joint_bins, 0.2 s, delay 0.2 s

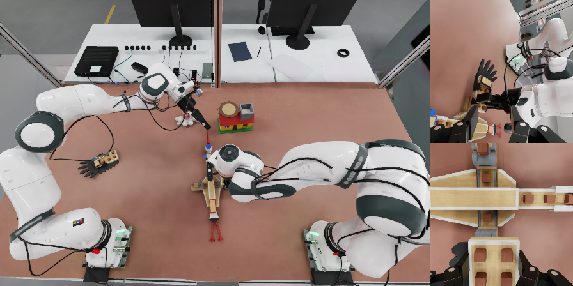R joints 45 18 15 -127 -9 145 -28, 265 -47 88, 0 0 -100, 100 10 0, 64. L joints 19 51 -64 -92 -18 110 31, 452 45 301, -60 -66 -46, -52 -11 85, 46. Camera 1 -1 1046, 44 1 -90, 1 -100 -1

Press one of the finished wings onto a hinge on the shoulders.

128 128 128 128 128 128 128 69 128 128 128 128 128 128 128 134
